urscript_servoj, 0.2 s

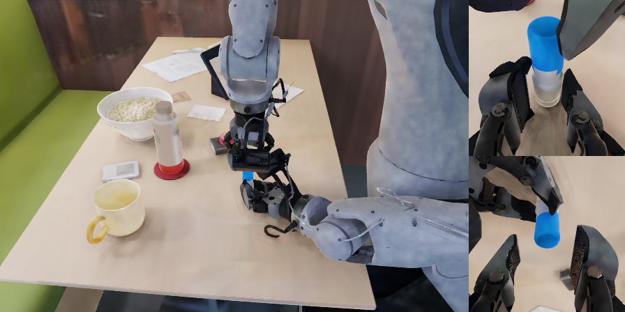R joints 25 -90 -49 -100 13 0 42, 307 -22 97, -1 0 -100, 100 -5 -1, 47. L joints 106 -85 -65 -87 104 -14 17, 302 -19 35, 71 -67 -22, -68 -73 0, 25. Camera 297 596 591, 5 -80 -60, -100 -6 0
servoj([0.4428, -1.5657, -0.8540, -1.7494, 0.2337, 0.0080, 0.7417]) # right
rq_move(156) # right
servoj([1.8492, -1.4836, -1.1412, -1.5168, 1.8163, -0.2469, 0.2968]) # left
rq_move(203) # left

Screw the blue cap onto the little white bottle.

servoj([0.4311, -1.5703, -0.8615, -1.7422, 0.2270, 0.0115, 0.7362]) # right
rq_move(155) # right
rq_move(255) # left
